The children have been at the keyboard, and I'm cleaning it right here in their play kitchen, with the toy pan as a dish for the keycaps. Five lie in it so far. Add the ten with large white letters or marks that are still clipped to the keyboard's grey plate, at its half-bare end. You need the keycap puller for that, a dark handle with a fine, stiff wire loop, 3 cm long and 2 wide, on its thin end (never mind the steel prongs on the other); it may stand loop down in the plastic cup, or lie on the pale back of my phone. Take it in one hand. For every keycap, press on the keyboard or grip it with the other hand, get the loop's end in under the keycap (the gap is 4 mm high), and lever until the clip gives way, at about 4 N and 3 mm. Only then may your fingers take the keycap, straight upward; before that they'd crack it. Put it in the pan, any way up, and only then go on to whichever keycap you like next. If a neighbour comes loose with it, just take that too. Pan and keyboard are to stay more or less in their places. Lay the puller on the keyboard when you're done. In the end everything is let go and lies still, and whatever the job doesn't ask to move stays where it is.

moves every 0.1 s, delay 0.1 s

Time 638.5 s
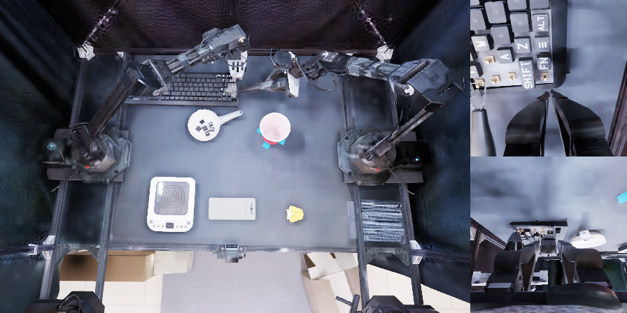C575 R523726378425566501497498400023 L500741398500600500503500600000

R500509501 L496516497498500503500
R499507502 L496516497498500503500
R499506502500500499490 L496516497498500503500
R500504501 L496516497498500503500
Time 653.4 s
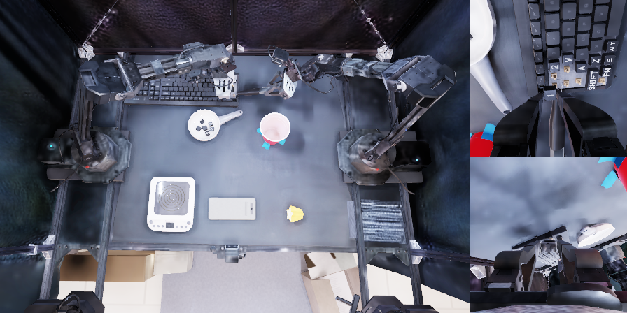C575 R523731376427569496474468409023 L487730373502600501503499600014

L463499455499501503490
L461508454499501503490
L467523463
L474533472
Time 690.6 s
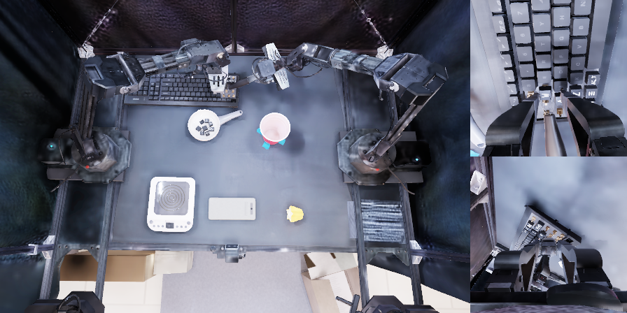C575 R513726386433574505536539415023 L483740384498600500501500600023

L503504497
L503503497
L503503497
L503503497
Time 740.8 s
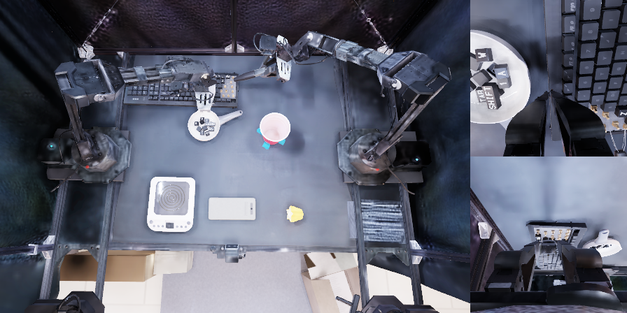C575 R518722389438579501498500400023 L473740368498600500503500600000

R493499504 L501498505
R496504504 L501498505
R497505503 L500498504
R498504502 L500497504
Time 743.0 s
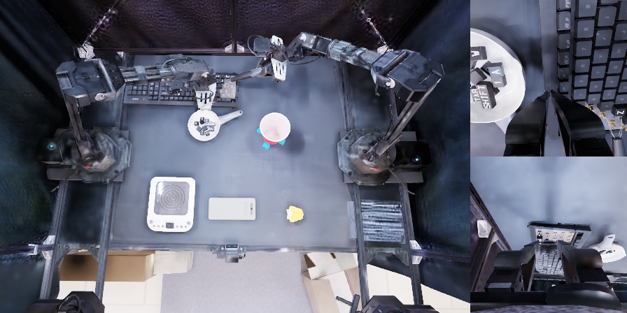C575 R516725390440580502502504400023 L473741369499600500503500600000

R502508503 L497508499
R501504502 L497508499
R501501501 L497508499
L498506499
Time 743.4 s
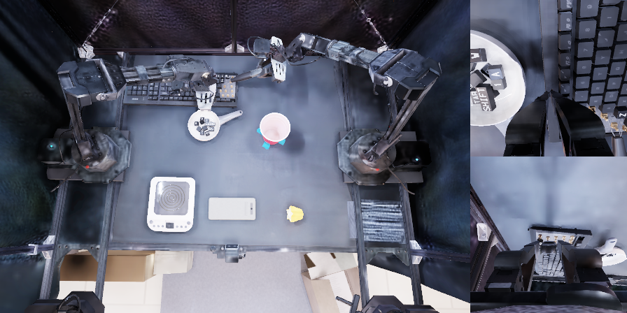C575 R516727391440580502503504400023 L473742369498600499503501600000

L499503499
L499502499
hold
R501502501
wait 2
L499502500
L499504499
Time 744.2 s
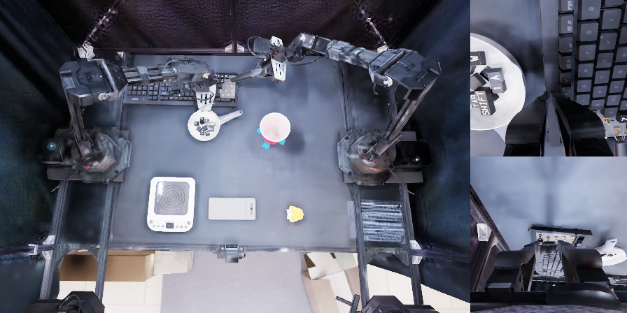C575 R516727391440580502503504400023 L472743369497600499503501600000

L498504499
L498503498
L497503499
L497503499
L497503499
L498503498
L498503498
L498503499
L498503499
L498503499
L498503499
L498503499
L498503499
L498503499
L498503499
R500498499 L498503499
R500496499500501499490 L498503499
R499494497501504497490 L498503499
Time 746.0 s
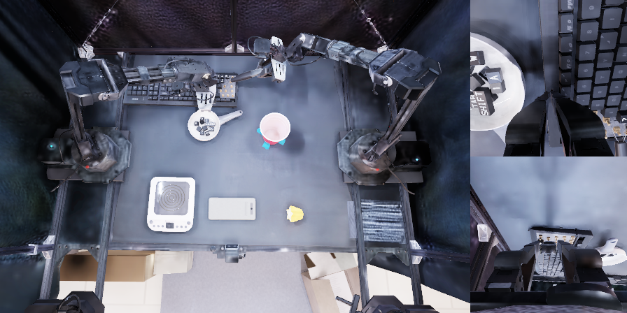C575 R516727391440580502502504400023 L473743369497600499503501600000

R498491494501506495490 L498503499
R496488491501507495490 L498503499
R496488491502507495490 L498503499
R498491495502503497490 L498503499
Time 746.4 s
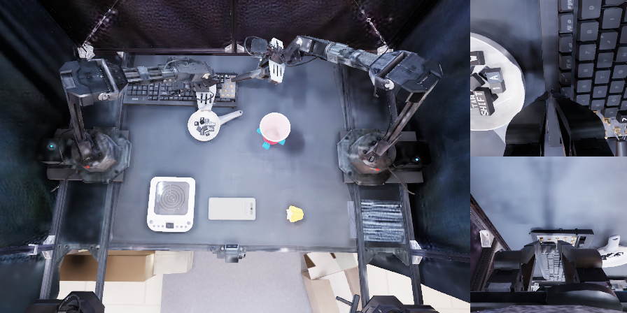C575 R515726389446584507490502400023 L473743369497600499503501600000

R499494498 L498503499
R500495499 L498503499
R500495499 L498503499
R500495499 L498503499
R500495499 L498503499
R500495499 L498503499
R500495500 L498503499
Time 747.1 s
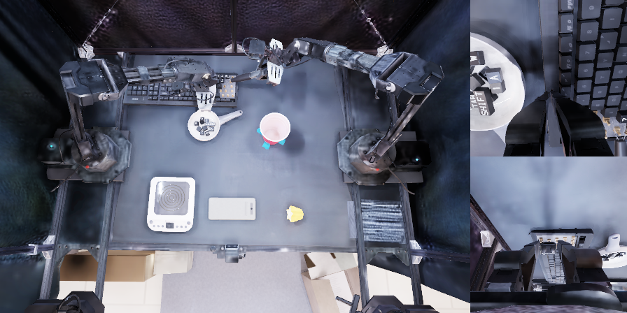C575 R515726389447585508490503401023 L473743369497600499503501600000

R499496500 L498503499
R499496499 L498503499
R499496499 L498503499
R498496500 L498503499
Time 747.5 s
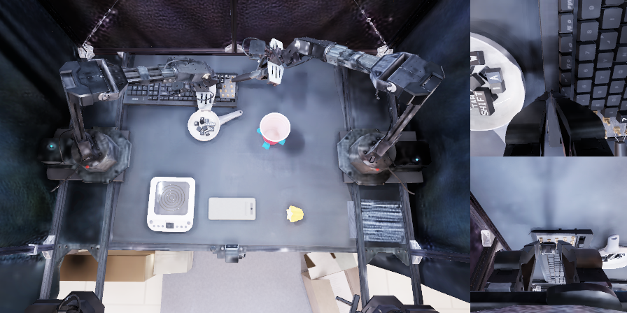C575 R515726389448585508491504401023 L473743369497600499503501600000

L498503499
L498503499
L498503499
L498503499
R499501499501501499490 L498503499
R498501498501502498490 L498503499
R495501496501503499490 L498503499
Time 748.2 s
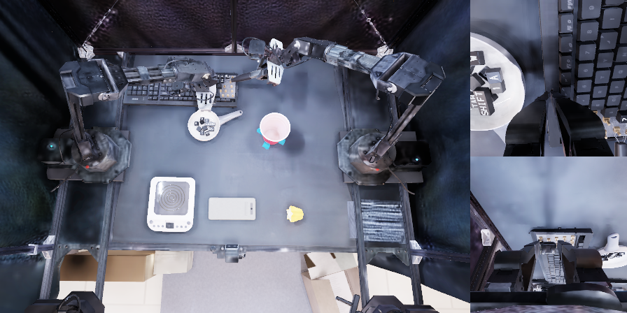C575 R515726388448585509490504401023 L473743369497600499503501600000

R494501496501503499490 L498503499
R495500498 L498503499
R497500499 L498503499
R498499503506493499490 L498503499
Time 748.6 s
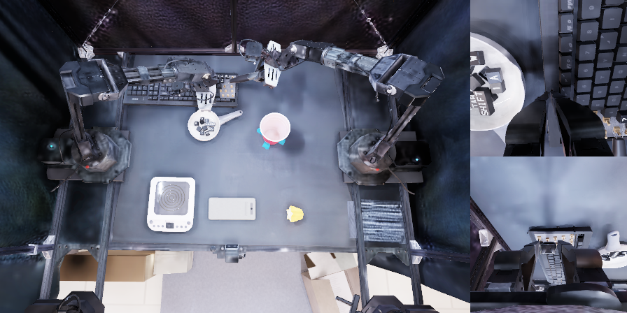C575 R513726387450586511486504401023 L473743369497600499503501600000

R499499506512486499490 L498503499
R498498507516481498490 L498503499
R498498507517479498490 L498503499
R497498506517478498490 L498503499
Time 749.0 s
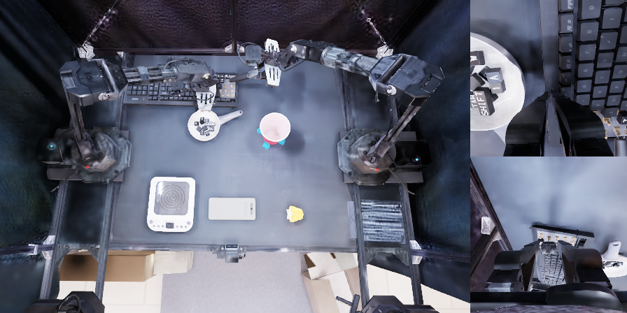C575 R513725389449585514504518402023 L473743369497600499503501600000

R497497506517478498490 L498503499
R497499503510486499490 L498503499
R498500500504494500490 L498503499
R499501498 L498503499
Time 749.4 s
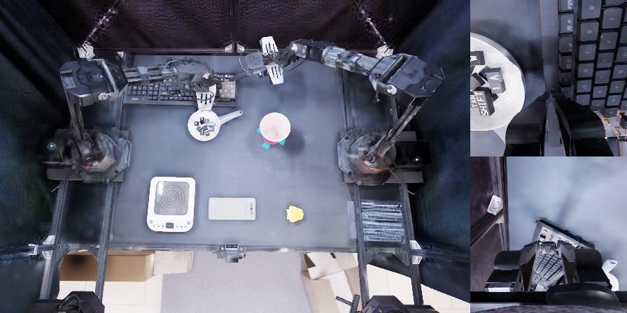C575 R513724391447583517525534409023 L473743369497600499503501600000

R499502498 L498503499
R499502498 L498503499
R499502498 L498503499
R499501498 L498503499
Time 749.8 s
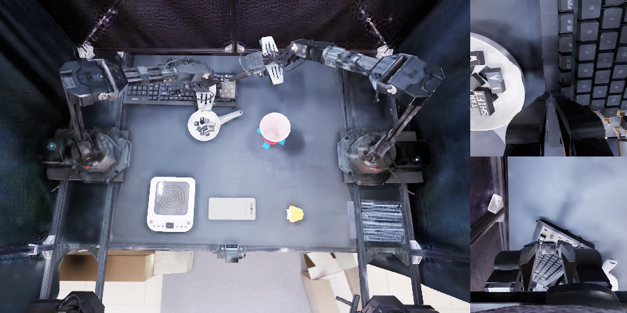C575 R512724391447583517525535410023 L473743369497600499503501600000

R500501498 L498503499
R500501498 L498503499
R500502498 L498503499
R500502498 L498503499
R500501498 L498503499
R500502498 L498503499
L498503499
L498503499
L498503499
R500501499 L500496499500500500500
R501501500500498499490 L502489500501500498500
L503481501502500496500
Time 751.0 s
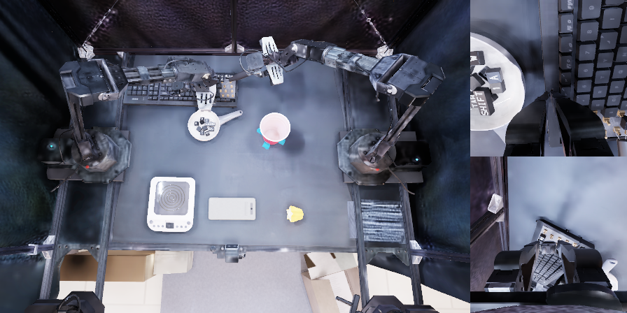C575 R512724391446583517525535410023 L473743369497600499503501600000

L505473503503500494500
L508471511502501496524
L510473519501501499524
L517476533500501500517
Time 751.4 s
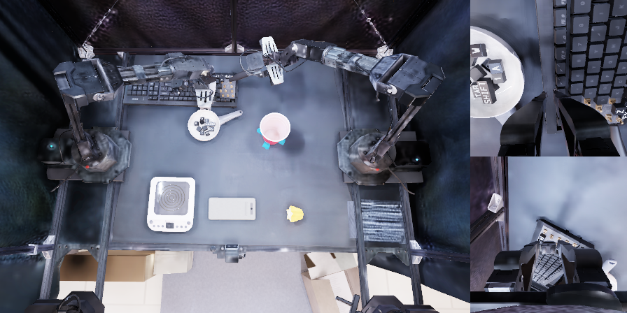C575 R512724391446583517526535410023 L474737370500600501504499600014

L519483543499500502500
R501501502 L520490546
L520494545
L516500536
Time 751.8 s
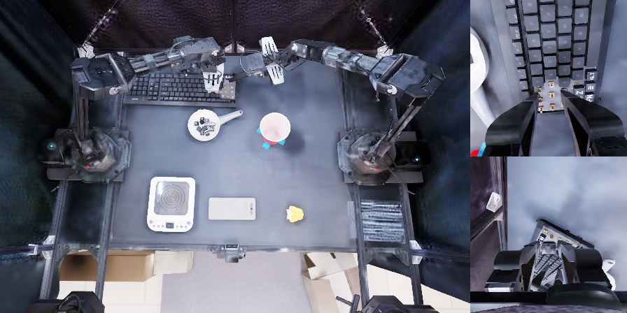C575 R512724391447583516527535410023 L480733383497600499504501600023

L513504529
L509504517
L505502508
L503498504
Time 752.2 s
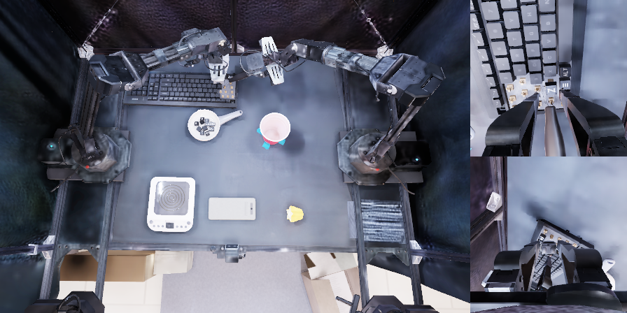C575 R512724391447583516527535410023 L483736391497600499504501600023

L503496504
L503495503
L503495503
L502495503
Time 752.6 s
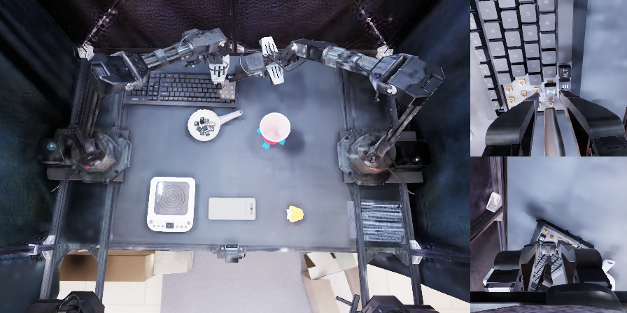C575 R512724391447583516527535410023 L484737391497600499504501600023

L502494503
L502495503
L501495503
L501496502
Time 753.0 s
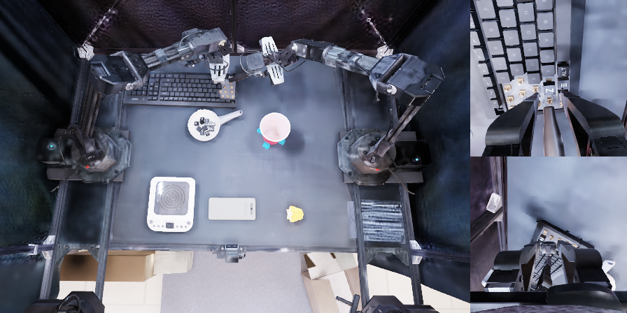C575 R513724391447583516527535410023 L484737392497600499504501600023

L501497500
L500498500
L500498500
L500498500
L500498500
L500498500
L500498500
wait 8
L500502498
L501505496500501501500
L501508496
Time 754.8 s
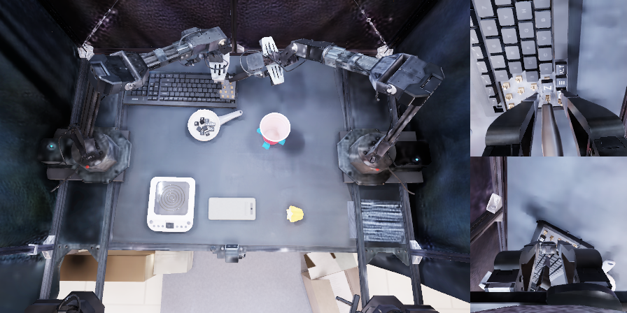C575 R513724391447583516527535410023 L484736392498600500504500600023

L500511496499501502500
L500513496
L499515496498501502500
L499514496
L498514496498501503500
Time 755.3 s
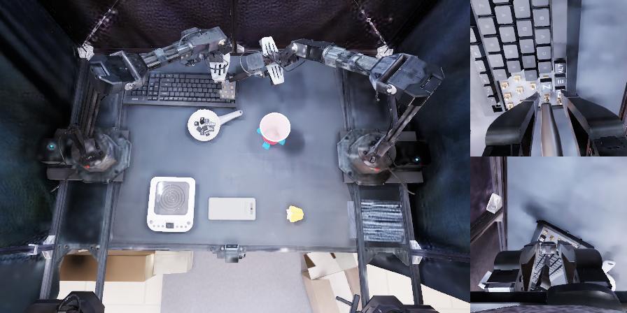C575 R513724391447583516527535410023 L485736392499600500504500600023

L498514495498501503500
L499513495
L499513495
L499513496
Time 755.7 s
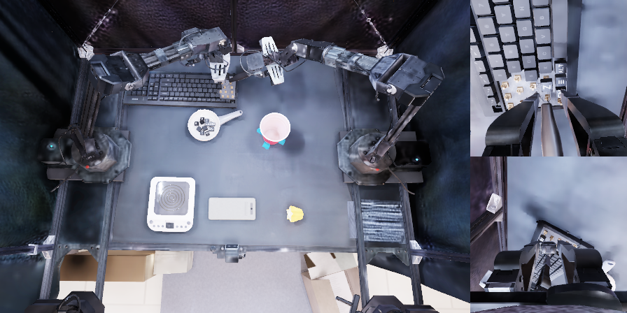C575 R513724391447583516527535410023 L485737392499600500505500600023

L499510496
L500506497
L500503497
L500502498
